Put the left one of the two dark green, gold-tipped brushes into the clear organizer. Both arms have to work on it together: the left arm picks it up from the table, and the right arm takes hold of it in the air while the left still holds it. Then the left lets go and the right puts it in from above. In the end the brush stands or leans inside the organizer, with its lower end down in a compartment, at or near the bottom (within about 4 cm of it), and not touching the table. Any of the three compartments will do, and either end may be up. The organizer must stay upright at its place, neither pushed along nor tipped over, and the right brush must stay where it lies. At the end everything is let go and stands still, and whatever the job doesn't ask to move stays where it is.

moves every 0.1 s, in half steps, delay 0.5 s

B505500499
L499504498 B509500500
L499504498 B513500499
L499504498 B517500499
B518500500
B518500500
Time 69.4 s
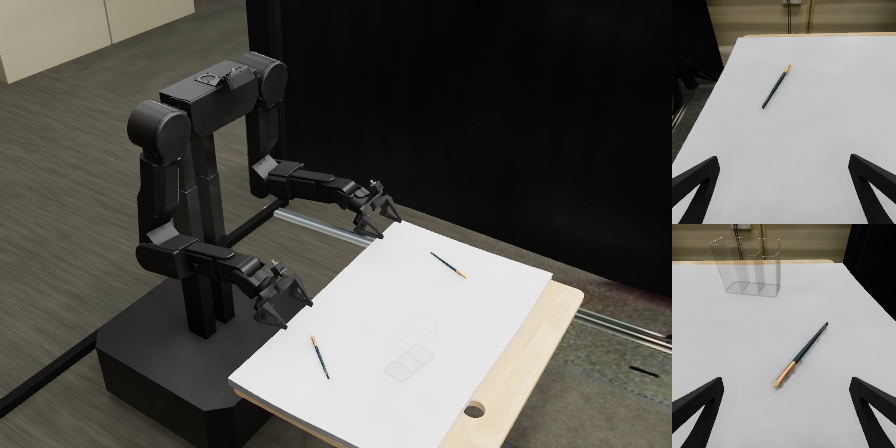C534 R477794582576536446442500418099e372793642 L539796678576537447443499418099e446793755

B518500500
B518500500
B518500500
B514500500
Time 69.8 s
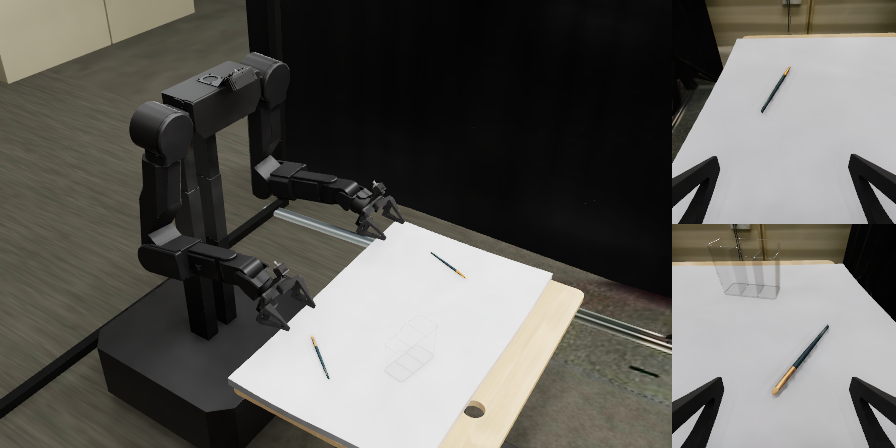C534 R479794581576536446442500418099e374793641 L541796677576537446443499418099e448793754

B510500500
B505500500
hold
hold
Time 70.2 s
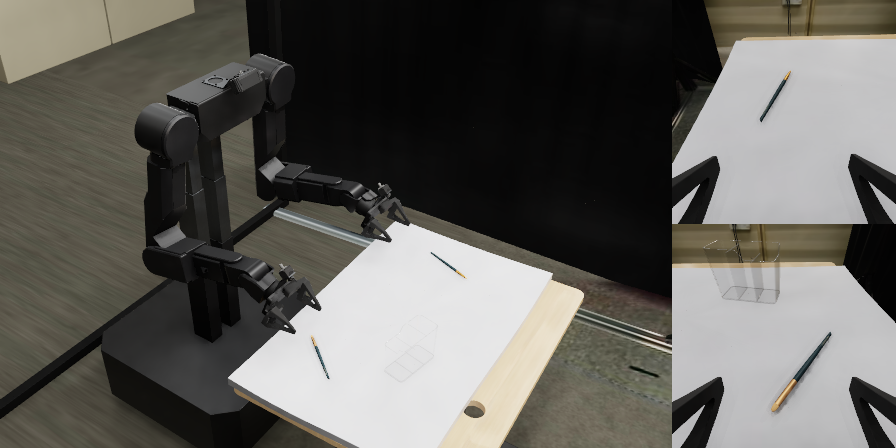C534 R483794578576536446442500418099e378793638 L545796674576537446443499418099e452793752

hold
L507496496504502507494
L514494493508506512494
L530478484512510514490
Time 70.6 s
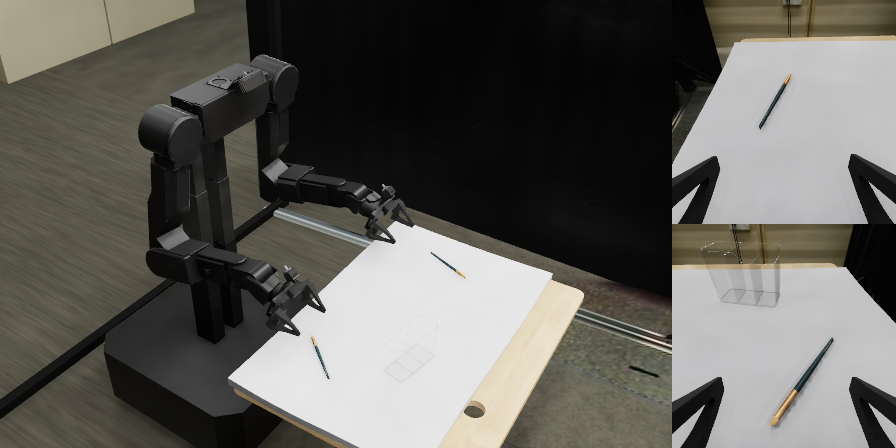C534 R485794577576536446442500418099e380793637 L547796673576537446443499418099e455793750

L540478488520512518493
L545478484520512518490
L542486484519512521494
L538498481520512523490
L541500482523512520494
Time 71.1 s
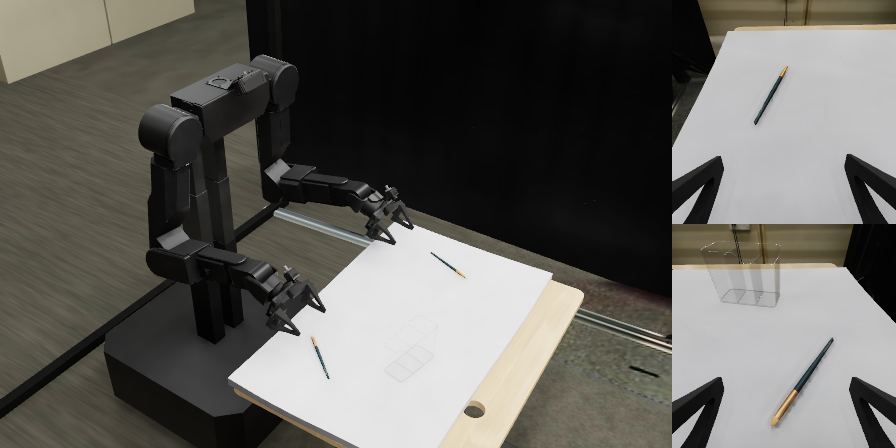C534 R485794577576536446442500418099e380793637 L548797671571546446440498420092e458793749

L539504483523512520490
L540504485523512520494
L540512488525512522490
L542514486525512522494
